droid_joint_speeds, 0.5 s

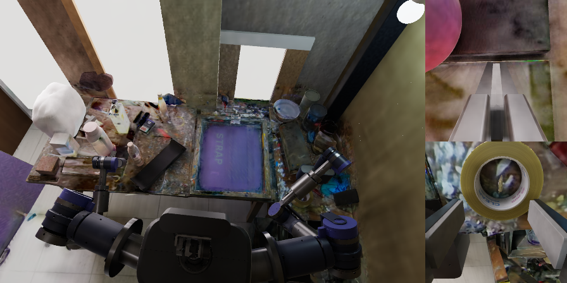R joints 129 -95 -40 -106 -44 129 -53, 400 -508 134, -12 0 -99, 0 -100 0, 52. L joints 79 93 -109 -103 8 83 6, 497 569 32, 49 9 -87, 1 -100 -9, 0. Camera -150 -40 1371, 53 4 -85, 10 -100 2

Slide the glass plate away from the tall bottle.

[0.00, 0.00, 0.00, 0.00, 0.00, 0.00, 0.00, 0.42, 0.00, 0.01, 0.00, 0.02, 0.00, -0.03, 0.00, 1.00]
